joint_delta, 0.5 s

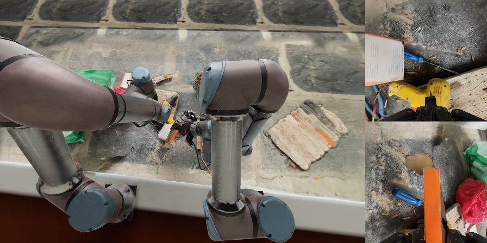R joints 96 -34 139 -215 -48 40, 382 67 186, 20 69 -70, 36 61 70, 27. L joints 65 -59 123 -153 -92 5, 496 182 224, -2 -3 -100, 49 87 -4, 2. Camera 91 -6 1067, 36 2 -93, 4 -100 -1

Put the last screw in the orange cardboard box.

R500500500500500500473 L277358692450522284498
